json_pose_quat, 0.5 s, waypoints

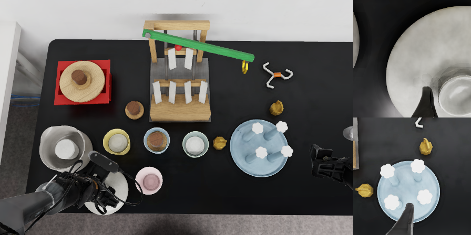R 227 -323 329, 55 -7 -83, -13 -99 0, 82. L 177 207 51, 1 -1 -100, -52 -85 0, 53. Camera 149 -6 859, 28 -1 -96, -2 -100 0
{"right": {"position": [0.227, -0.323, 0.329], "rotation": [0.018, 0.955, -0.061, 0.289], "gripper": 0.082}, "left": {"position": [0.177, 0.207, 0.051], "rotation": [0.003, 0.963, -0.270, 0.008], "gripper": 0.053}}

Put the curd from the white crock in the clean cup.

{"right": {"gripper": 0.083}, "left": {"position": [0.219, 0.243, 0.118], "rotation": [-0.005, 0.976, -0.216, -0.003], "gripper": 0.067}}
